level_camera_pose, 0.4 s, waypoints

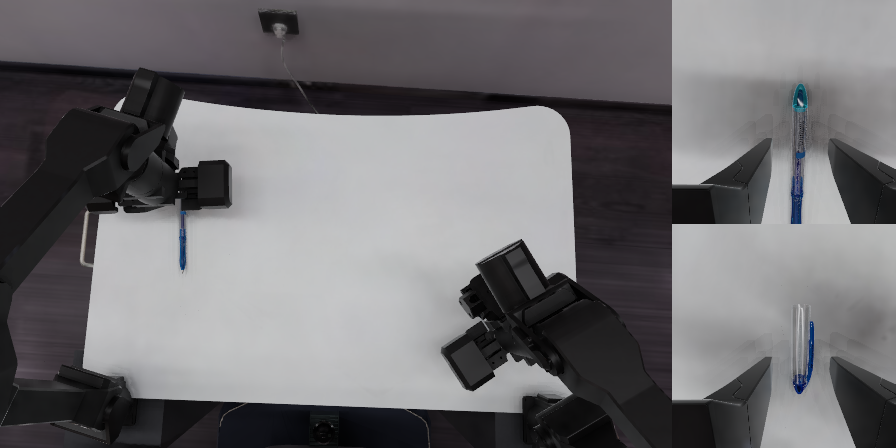R 226 720 -31, -1 100 0, 85 0 53, 35. L -232 718 152, 0 100 -2, 100 0 5, 34. Camera 751, 0 99 16, 100 0 0
R556680242499600500585500553035 L442679288500600498600500505034

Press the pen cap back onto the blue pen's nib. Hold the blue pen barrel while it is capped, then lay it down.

R556685242500600500584500554035 L442685288499600498600501505033
